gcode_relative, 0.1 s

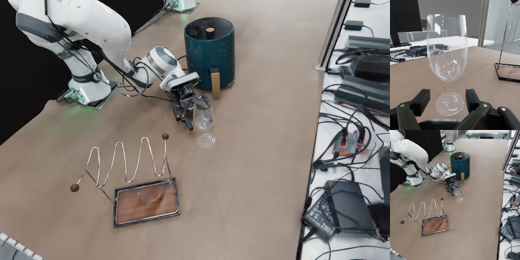R 598 -67 62, 72 -62 -31, -65 -76 0, 62. Camera 888 -607 724, -34 57 -75, 91 41 -10

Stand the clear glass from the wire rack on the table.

G91 G1 X-2.9 Y3.0 Z1.8 A-0.1 B0.0 C0.1 S62.6
